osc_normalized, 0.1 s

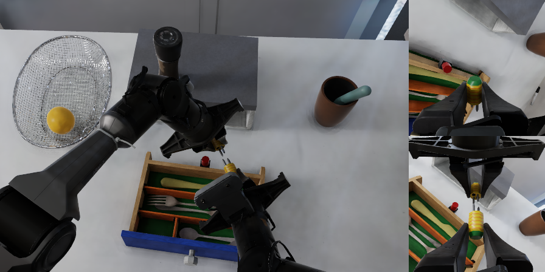R 310 -60 155, 85 13 -50, 39 -80 45, 20. L 393 -26 144, 13 -43 -89, 38 -81 45, 20. Camera 5 7 861, 49 -1 -87, 2 -100 3

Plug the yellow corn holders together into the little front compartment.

[0.011, 0.004, -0.002, 0.000, 0.000, 0.000, 1.00, 0.000, 0.000, 0.000, 0.000, 0.000, 0.000, 1.00]
